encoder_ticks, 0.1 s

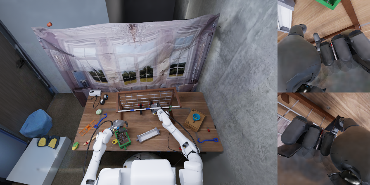R joints -25 -28 -44 -90 -57 -20 38, 661 -77 106, 9 -1 -100, -100 1 -9, 4, tips -42 -160 226, -44 -170 227, -17 -147 130, 6 -146 128, 25 -145 122. L joints 76 35 -9 -130 36 -3 -43, 441 178 177, 0 -26 -97, 100 2 0, 25, tips -77 148 218, -78 181 218, -37 148 124, -17 150 124, 3 154 118. Camera -89 39 1346, 63 2 -77, 0 -100 -3
1768,1735,1551,1019,1404,1825,2479,4,-42,-160,226,-44,-170,227,-17,-147,130,6,-146,128,25,-145,122,2908,2442,1941,574,2458,2018,1563,25,-77,148,218,-78,181,218,-37,148,124,-17,150,124,3,154,118

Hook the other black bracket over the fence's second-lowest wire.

1758,1737,1546,1026,1400,1824,2457,0,-43,-159,226,-44,-170,227,-17,-147,130,6,-146,128,25,-145,122,2908,2442,1941,574,2458,2018,1563,28,-77,149,218,-78,181,218,-37,148,124,-17,150,124,3,154,118
